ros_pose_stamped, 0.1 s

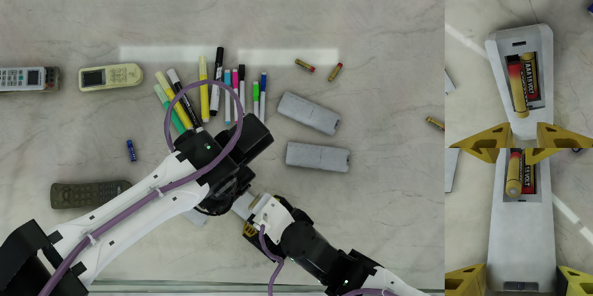R 186 -59 14, 47 58 -67, 77 -64 0, 44. L 225 -2 57, -10 -15 -98, 68 -73 4, 16. Camera 151 -1 847, 20 1 -98, 0 -100 -1
right_pose: {position: {x: 0.1860, y: -0.0588, z: 0.0145}, orientation: {x: -0.826, y: -0.389, z: -0.368, w: 0.175}}
right_gripper: {position: 0.0442}
left_pose: {position: {x: 0.2251, y: -0.0023, z: 0.0567}, orientation: {x: 0.928, y: 0.361, z: -0.074, w: 0.052}}
left_gripper: {position: 0.0161}

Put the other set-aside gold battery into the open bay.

right_pose: {position: {x: 0.1860, y: -0.0588, z: 0.0145}, orientation: {x: -0.826, y: -0.388, z: -0.368, w: 0.176}}
right_gripper: {position: 0.0339}
left_pose: {position: {x: 0.2288, y: -0.0104, z: 0.0773}, orientation: {x: 0.977, y: 0.160, z: -0.048, w: 0.130}}
left_gripper: {position: 0.0163}
